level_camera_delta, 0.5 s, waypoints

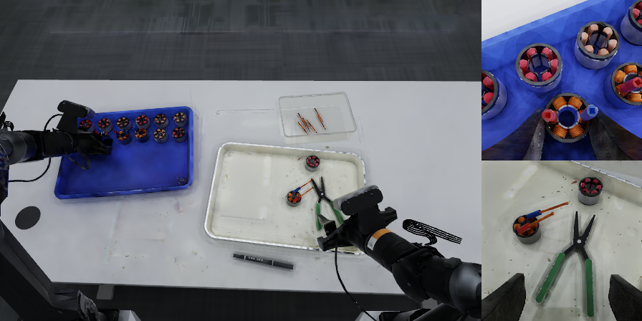R 185 642 226, -27 70 66, 92 -1 39, 67. L -399 697 461, 23 79 57, 93 -1 -37, 34. Camera 718, -3 87 49, 100 3 0

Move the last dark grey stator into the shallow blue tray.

R500500500500500500501 L503498499500500500508
